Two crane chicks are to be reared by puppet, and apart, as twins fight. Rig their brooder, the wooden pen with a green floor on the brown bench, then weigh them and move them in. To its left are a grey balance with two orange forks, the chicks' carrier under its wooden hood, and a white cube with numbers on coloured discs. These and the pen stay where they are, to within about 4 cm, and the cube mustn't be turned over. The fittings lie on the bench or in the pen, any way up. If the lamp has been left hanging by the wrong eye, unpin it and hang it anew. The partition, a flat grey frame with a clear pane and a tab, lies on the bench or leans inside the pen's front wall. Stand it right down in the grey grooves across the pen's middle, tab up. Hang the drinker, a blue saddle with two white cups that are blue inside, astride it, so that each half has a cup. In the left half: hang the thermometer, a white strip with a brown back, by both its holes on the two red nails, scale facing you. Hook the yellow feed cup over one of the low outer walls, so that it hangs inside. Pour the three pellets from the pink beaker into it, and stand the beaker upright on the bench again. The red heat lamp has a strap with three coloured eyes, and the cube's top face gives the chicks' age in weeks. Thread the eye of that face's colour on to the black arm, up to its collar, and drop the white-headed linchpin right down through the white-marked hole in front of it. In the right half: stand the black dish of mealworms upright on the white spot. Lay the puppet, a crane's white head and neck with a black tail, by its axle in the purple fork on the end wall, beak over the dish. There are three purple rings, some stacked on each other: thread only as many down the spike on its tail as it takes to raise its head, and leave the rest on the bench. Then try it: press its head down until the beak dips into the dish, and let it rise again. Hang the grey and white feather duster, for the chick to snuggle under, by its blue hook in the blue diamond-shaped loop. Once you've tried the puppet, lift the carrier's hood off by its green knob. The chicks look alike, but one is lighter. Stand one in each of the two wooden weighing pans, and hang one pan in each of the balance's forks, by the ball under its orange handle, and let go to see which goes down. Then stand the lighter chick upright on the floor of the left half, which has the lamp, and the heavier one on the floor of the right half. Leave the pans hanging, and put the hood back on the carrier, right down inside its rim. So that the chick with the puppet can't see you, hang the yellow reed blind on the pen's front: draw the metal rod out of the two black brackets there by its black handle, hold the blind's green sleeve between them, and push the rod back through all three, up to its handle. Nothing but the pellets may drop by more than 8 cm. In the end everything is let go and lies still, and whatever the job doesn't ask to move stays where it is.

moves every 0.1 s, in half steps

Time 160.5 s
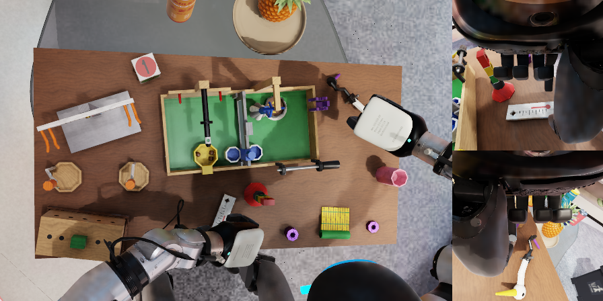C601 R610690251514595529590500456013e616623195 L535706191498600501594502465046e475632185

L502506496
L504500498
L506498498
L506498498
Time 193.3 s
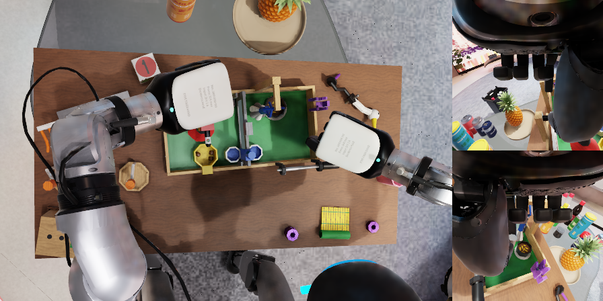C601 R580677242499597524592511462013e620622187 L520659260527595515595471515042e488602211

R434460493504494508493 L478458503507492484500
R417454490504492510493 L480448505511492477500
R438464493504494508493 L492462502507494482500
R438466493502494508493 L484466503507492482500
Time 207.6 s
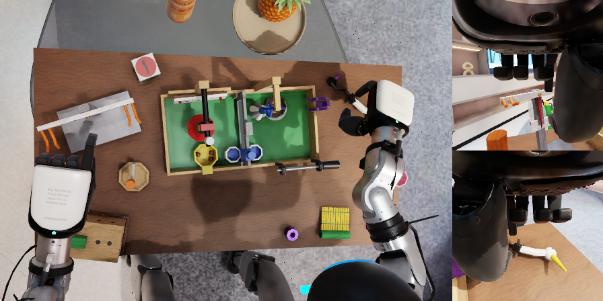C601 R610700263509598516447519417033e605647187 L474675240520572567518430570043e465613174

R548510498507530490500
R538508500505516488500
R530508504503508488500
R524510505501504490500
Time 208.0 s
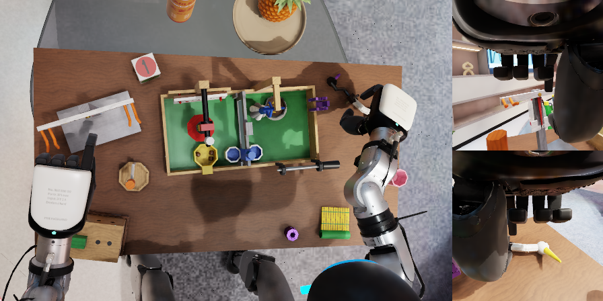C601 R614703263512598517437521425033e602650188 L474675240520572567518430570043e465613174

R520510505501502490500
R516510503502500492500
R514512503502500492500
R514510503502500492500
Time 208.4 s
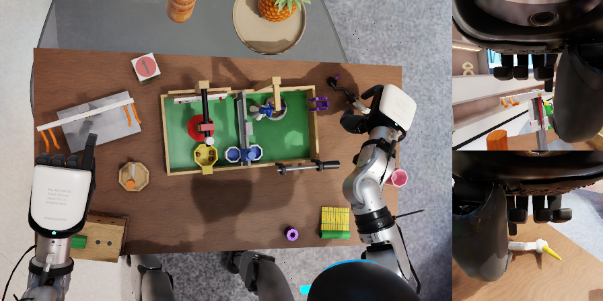C601 R615705263512598517435521427033e600650189 L474675240520572567518430570043e465613174

R512504501499500490500
R510498501499498490500
R510496501501496490500
R508496502499496490500
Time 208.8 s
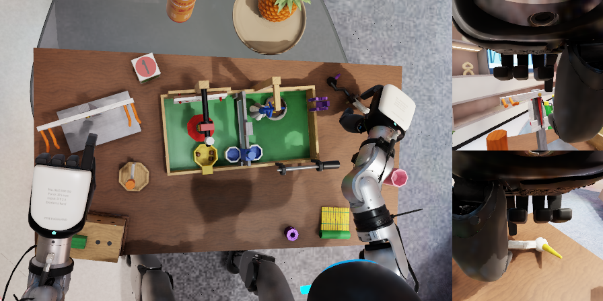C601 R616706264512598517434521428033e600650189 L474675240520572567518430570043e465613174

R508496502499496490500
R508496500499496490500
R508496500499496490500
R506496500500496494500
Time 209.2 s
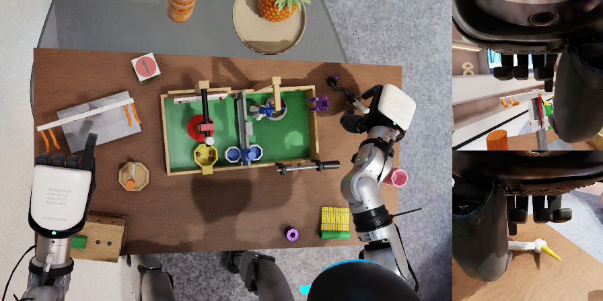C601 R616706264515597517435523427033e600650189 L474675240520572567518430570043e465613174

R504496502
hold
hold
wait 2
R504506506
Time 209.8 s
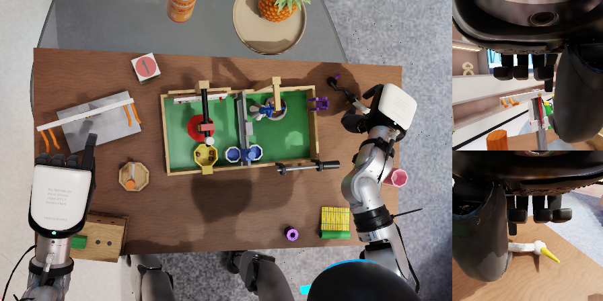C601 R617706264516597517437523426033e600650190 L474675240520572567518430570043e465613174

R508512510
R510516507
R504520504
R500520502
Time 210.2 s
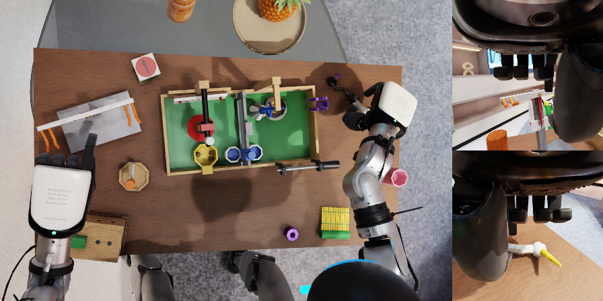C601 R618708265517597517438524426033e599650191 L474675240520572567518430570043e465613174

R500520504
R498516502
R498512500
R496506500
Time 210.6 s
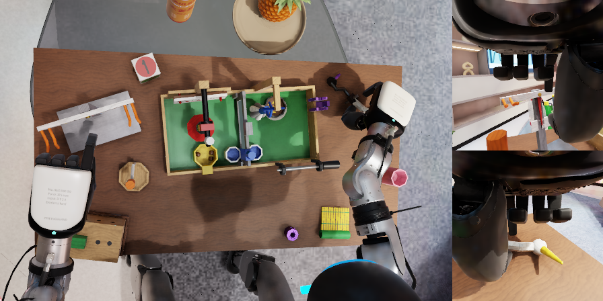C601 R619710265517597517438524426033e598650192 L474675240520572567518430570043e465613174

R494506500500502504480
R494508500500502504480
R496508500502502504482
R498508502502502502492
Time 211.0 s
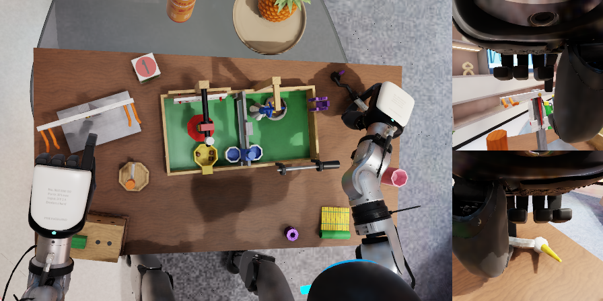C601 R619710266516597518437524426013e598650192 L474675240520572567518430570043e465613174

R496506500500502502493
R498506498498502502493
R496504498498500502493
R496504498
R496504498
R496504498
R496504498
R496504498
R496504498
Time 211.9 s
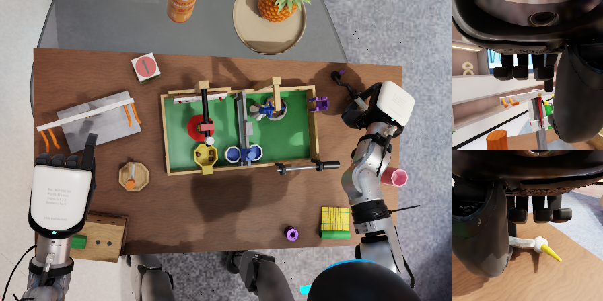C601 R619710266516597518436524427013e598650192 L474675240520572567518430570043e465612174

R496504498
R498504498
R498504498
R498504496
R498504496
R498502498
R498504498
R498502498
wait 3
R498480498 L516468495503496484500
R498456498 L534438490504494468500
R498422502499500510493 L548418490506490456500
R509388512501502516493 L556414491507490450500
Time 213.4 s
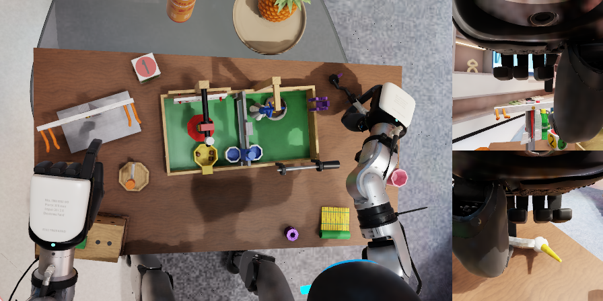C601 R617705263510599512436516425013e601648191 L479665238529567568505428569044e465605174

R505376512503502528493 L557422487507492450500
R488382507502502538493 L557430483505492450500
R476390503506500544493 L559440479501494450500
R470398502508498546493 L567438485503496448500
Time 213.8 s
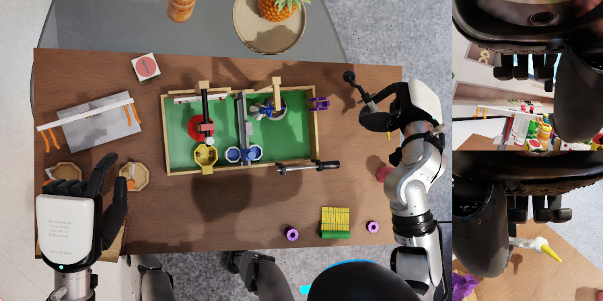C601 R613689262487599509434498425013e610641190 L487656232543558569481431570044e465599175

R466408498512496545493 L576434494509500447500
R464414496514496545493 L578438492509500447500
R462420492518494545493 L573456480503500450500
R460420494520494545493 L577468474499502450500
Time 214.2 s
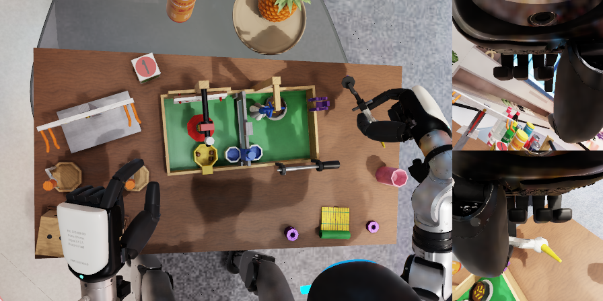C601 R604680257460591509441481422013e614640185 L499646231555540573459437566044e465600169

R458424492522494543493 L577482470495504450500e494548426
R456426492522494543493 L578494466492506452500e502558418
R451434488522492543493 L583496470494508454492
R449436487524492543493 L589498472494510454492
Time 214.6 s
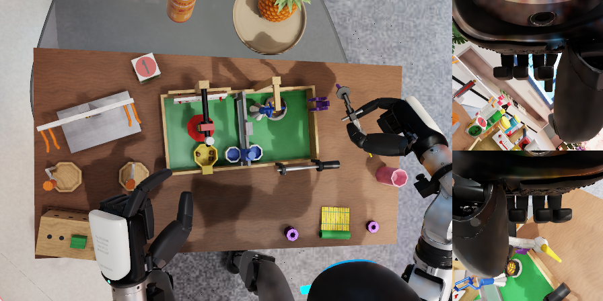C601 R594674252436576511451471417013e614643179 L510645227565524573442453567043e465611157

R449440485524492543493 L584512468490510454490
R447444483524492543493 L582516468490510452493e532574454
R447448479522492541493 L581522470490510452500e538576460
R445452477522490541493 L581524474490508452500
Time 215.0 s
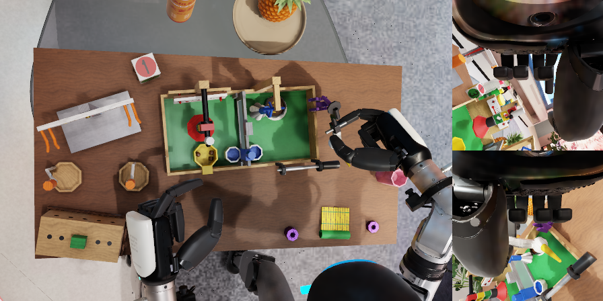C601 R582669246418555512465467412013e609650173 L522649224570509571433475570034e471625151

R443456475522490539493 L581528476490510454500
R441460473522490539493 L577532478488510455500
R461464484517496527493 L555520481492508468500
R461466482517496527493 L549522484490506466500
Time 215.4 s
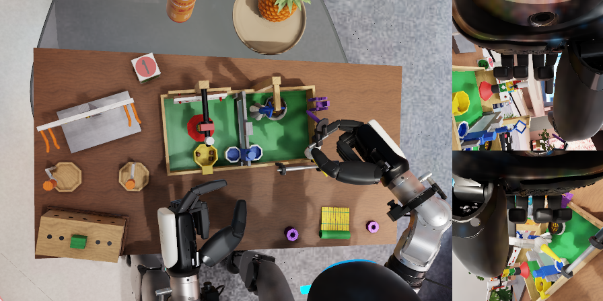C601 R572666241407536511477467408013e603655167 L532655222573497569431493572034e478635150

R451466476516494531493 L553528487490506460500
R459470480513494525493 L548522490492506466500
R459468480515496525493 L544522490493506470500
R455470476515498527493 L542518490493506470500
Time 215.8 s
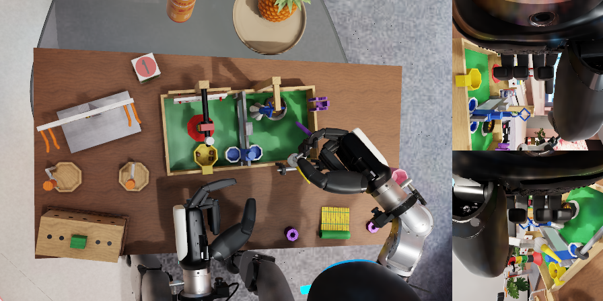C601 R564664237402519509485468406013e597658163 L537661222571489569431508572034e484641151

R451470472513498529493 L542518492492506468500
R469472486511498517493 L532508490495506478500
R475472489511500515493 L528498495497504484500
R475474489509500516493 L530490496499504488500
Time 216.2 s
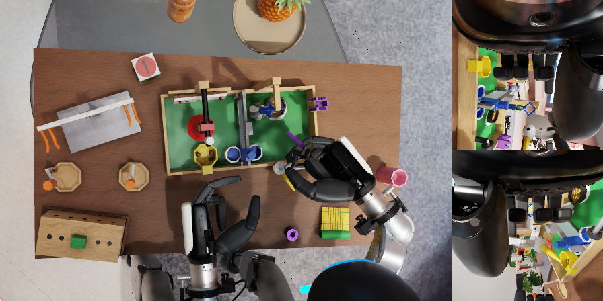C601 R558662233401508510488470405013e591660159 L540665223570485569432516572034e488645153

R473474487509500516493 L532488500501504488500
R477474489509500514493 L530490498501506488500
R482476491509500512493 L528490497499506488500
R484476491507502512493 L526488495499506488500
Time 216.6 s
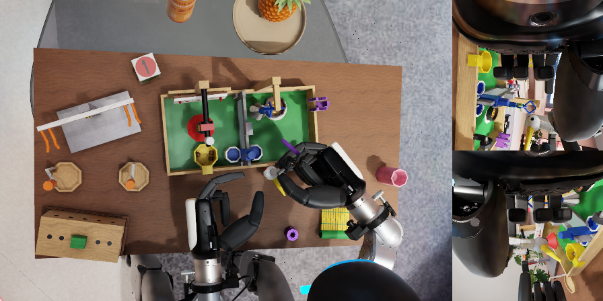C601 R554661231401502510490471405013e588660156 L541666224570484570433518572034e490646154

R484476493507502512493 L528486495499506488500
R484476493507500512493 L530486494501506490500
R484478493507500512493 L528486495501504490500
R488480495506500510493 L526486493501504490500
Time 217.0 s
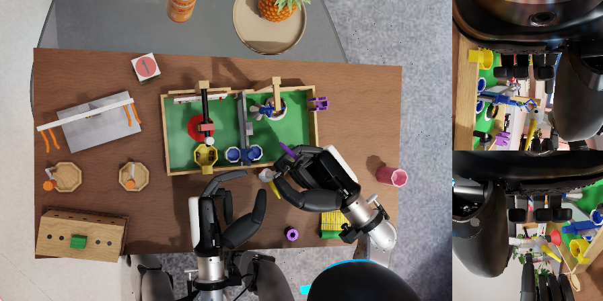C601 R552660230401498511490471405013e586660155 L543666225570483570433519572034e491647155

R494482498506500508493 L522484493502506492500
R496482500504500506493 L520482491502506492500
R498484500504500506493 L522482491502506492500
R498484500502500506493 L522482491502506492500
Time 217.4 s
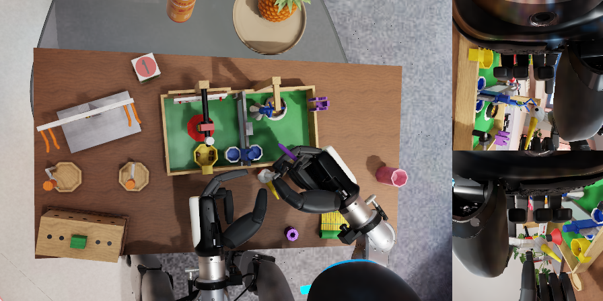C601 R552659230401497511490472404013e585660154 L543666225570482570433520572034e491647155

R498484500504500506493 L522482491502506492500
R498488500 L516486493502504494500
R498492500 L510492496
R500496500 L508494498
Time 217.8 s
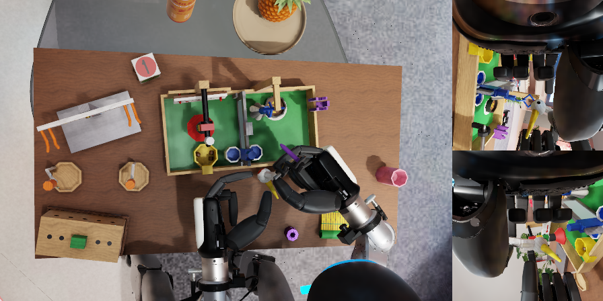C601 R552658230401495511491473404013e585660154 L545665224570481568435521573034e492647155

L506494498
L502496498
hold
hold
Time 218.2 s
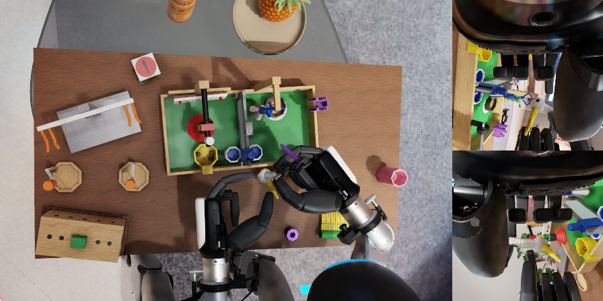C601 R552658230401495511491474404013e585660154 L545664224571480568435521573034e492647155

hold
L510500507500502498500
L517498515500502496500
L519500519498502494500
L511508511
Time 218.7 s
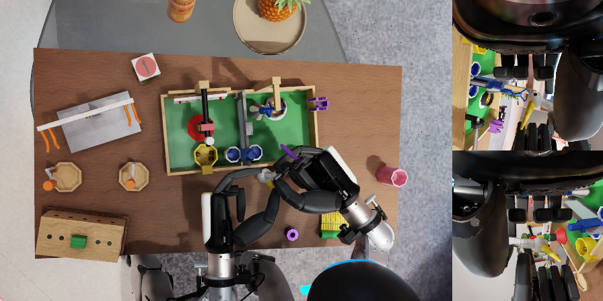C601 R552658230401495511491474404013e585660154 L548663226571477567437522574034e493648156

L508508510
L508506510498502498500
L511504513
L511506513
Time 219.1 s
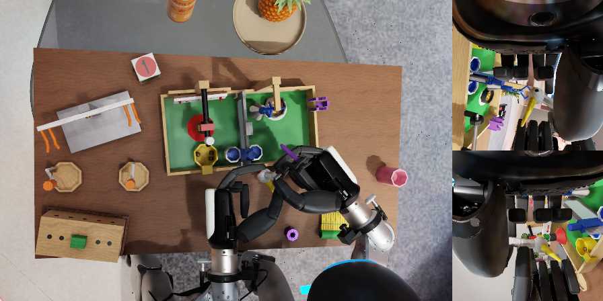C601 R552658230401495511491474404013e585660154 L550663228571477566438523575034e495649158

L511504513498500496500
L508506510
L502506506
L498504504
